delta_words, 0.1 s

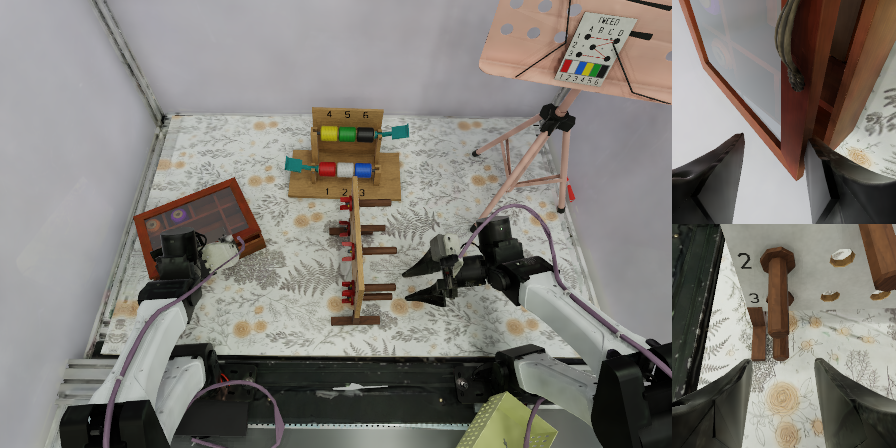R 153 764 294, -96 27 -2, -2 1 100, 45. L -360 806 365, -34 69 63, 32 72 -62, 46. Camera 896, 1 87 50, 100 -1 0

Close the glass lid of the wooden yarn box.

R right 0 tipaway 0 close 1 L up 3 away 6 tipaway 1 open 1
